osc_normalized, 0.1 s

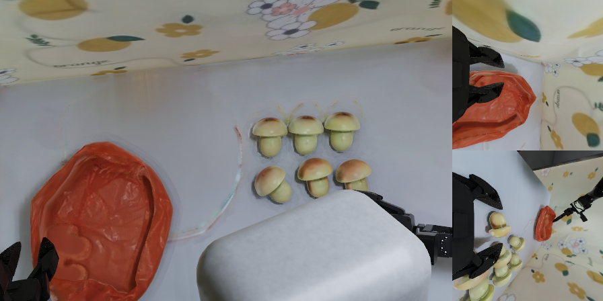R 191 -141 34, 27 88 -39, 95 -19 24, 92. L 230 387 98, 72 2 -69, 3 -100 0, 40. Camera 119 55 1105, 22 -3 -97, -14 -99 0

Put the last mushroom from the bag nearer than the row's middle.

[-0.015, -0.061, 0.112, 0.000, 0.000, 0.000, -1.00, -0.035, -0.001, 0.087, 0.000, 0.000, 0.000, 0.10]
